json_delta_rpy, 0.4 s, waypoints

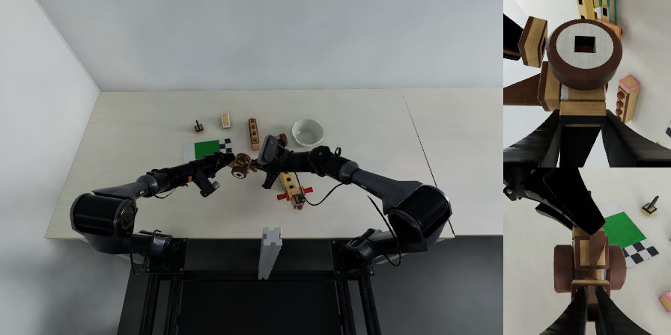R 247 10 198, 29 74 -61, 95 -30 8, 5. L 273 104 178, 53 -75 -39, 7 50 -86, 31. Camera -170 16 934, 48 1 -88, 2 -100 0

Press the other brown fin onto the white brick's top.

{"right": {"position": {"x": 0.6, "y": 4.1, "z": -3.4}, "rotation": {"roll": 1.0, "pitch": -0.1, "yaw": 0.7}, "grip": 0.00}, "left": {"position": {"x": 0.1, "y": 0.0, "z": 0.1}, "rotation": {"roll": 0.0, "pitch": -0.1, "yaw": 0.0}, "grip": 0.00}}
